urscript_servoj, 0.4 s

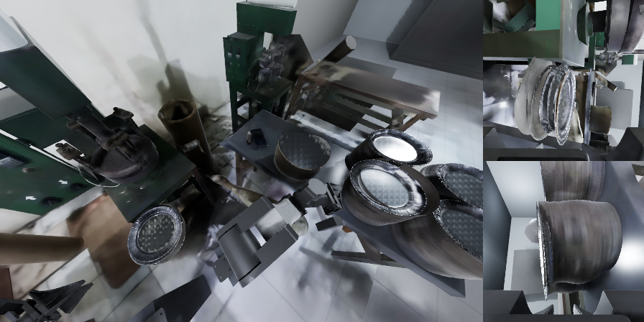R joints -91 90 36 42 30 94, -60 -646 167, -52 -83 -18, 6 17 -98, 25. L joints 52 132 75 -80 62 54, 247 289 33, 48 -82 -32, 10 -30 95, 51. Camera -8 -210 674, 46 -34 -82, -59 -80 0
servoj([-1.5964, 1.5762, 0.6343, 0.7349, 0.5224, 1.6387]) # right
rq_move(169) # right
servoj([0.8998, 2.2966, 1.3090, -1.4040, 1.0894, 0.9449]) # left
rq_move(80) # left

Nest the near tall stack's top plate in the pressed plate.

servoj([-1.5995, 1.5618, 0.6311, 0.7439, 0.5471, 1.6295]) # right
rq_move(164) # right
rq_move(82) # left
